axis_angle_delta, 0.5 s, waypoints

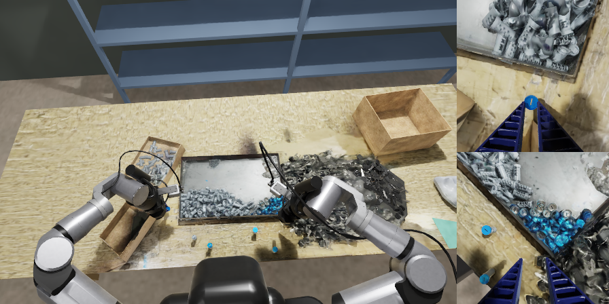R 342 -230 120, 21 30 -93, 70 -71 -6, 31. L 411 209 43, 6 -27 -96, -97 -23 1, 18. Camera 62 -37 1105, 48 -1 -88, -7 -100 -2

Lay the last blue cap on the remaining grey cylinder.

right rotation: -0.15 0.29 -0.95 0.1; gripper: 3.2
left position: -8.8 -7.4 4.1; rotation: -0.01 -0.04 -1.00 9.8; gripper: 1.4
